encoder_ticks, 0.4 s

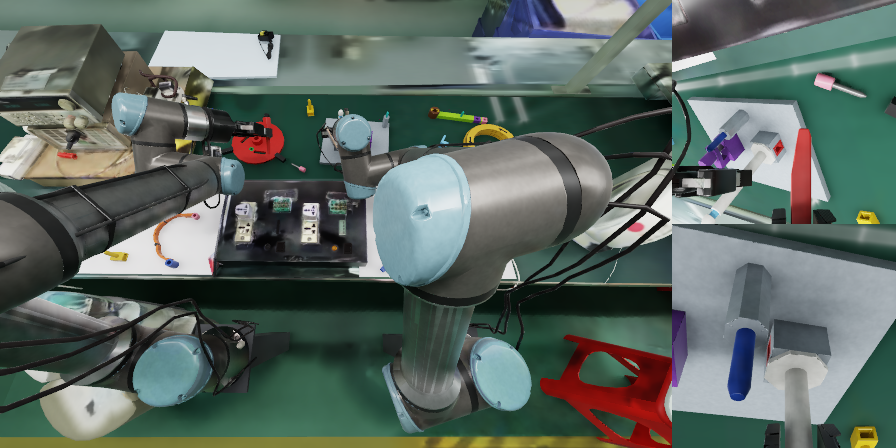R joints 105 -58 108 -184 -96 6, 678 -11 97, 69 9 -72, -13 99 0, 24. L joints 82 -77 122 -175 -125 -6, 579 201 196, 43 -64 -63, 40 76 -51, 19. Camera 76 1 753, 38 0 -93, 1 -100 0
3248,1392,3279,-45,958,2112,24,2978,1175,3436,61,625,1982,19

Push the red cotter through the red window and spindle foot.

3248,1392,3279,-45,958,2112,24,2975,1177,3442,43,615,2003,0
